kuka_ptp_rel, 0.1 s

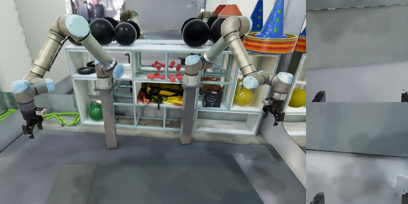R joints 294 -48 95 -137 -90 290, -540 -755 -310, 0 0 -100, 100 8 0, 87. L joints 227 -51 101 -141 -91 52, -546 695 -310, -2 2 -100, -100 7 2, 87. Camera -1486 89 349, 89 -8 -45, -9 -100 0

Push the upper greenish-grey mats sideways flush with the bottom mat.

R: PTP_REL {A1 -0.01, A2 -0.01, A3 -0.52, A4 0.62, A5 0.05, A6 0.54}
R: GRIP(87.6)
L: PTP_REL {A1 -0.01, A2 0.13, A3 -0.83, A4 0.94, A5 -0.01, A6 -0.44}
L: GRIP(87.6)
